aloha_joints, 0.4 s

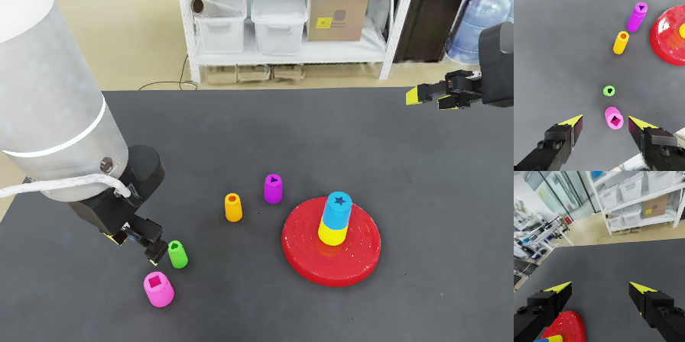R joints 29 -27 -25 122 -13 88 -1, 694 -257 189, 53 53 -66, 34 -85 -40, 85. L joints -23 -25 21 116 45 38 -5, 457 216 116, 5 -5 -100, -49 -87 2, 66. Camera 181 30 592, 66 2 -75, 0 -100 -2
[-0.403, -0.431, 0.375, 2.019, 0.779, 0.670, -0.082, 0.78, 0.503, -0.471, -0.440, 2.134, -0.234, 1.535, -0.016, 1.00]

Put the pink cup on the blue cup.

[-0.419, -0.482, 0.379, 2.039, 0.802, 0.648, -0.110, 0.78, 0.503, -0.471, -0.440, 2.134, -0.234, 1.535, -0.016, 1.00]
